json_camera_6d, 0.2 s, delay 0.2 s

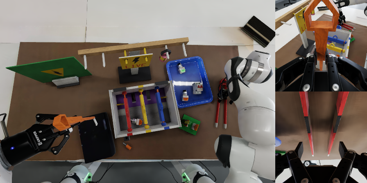R 581 72 838, -11 77 63, 99 15 -1, 73. L -210 99 418, 72 -35 59, 52 85 -13, 20. Camera 866, 2 -15 -99
{"right": {"position": [0.581, 0.072, 0.838], "rotation": [0.102, -0.619, 0.779, 0.989, 0.147, -0.012], "gripper": 0.073}, "left": {"position": [-0.210, 0.099, 0.418], "rotation": [0.459, -0.399, -0.794, 0.515, 0.847, -0.128], "gripper": 0.020}}

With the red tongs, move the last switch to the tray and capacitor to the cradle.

{"right": {"position": [0.582, 0.072, 0.839], "rotation": [0.106, -0.618, 0.779, 0.989, 0.149, -0.017], "gripper": 0.074}, "left": {"position": [-0.210, 0.099, 0.418], "rotation": [0.459, -0.400, -0.794, 0.515, 0.847, -0.129], "gripper": 0.000}}
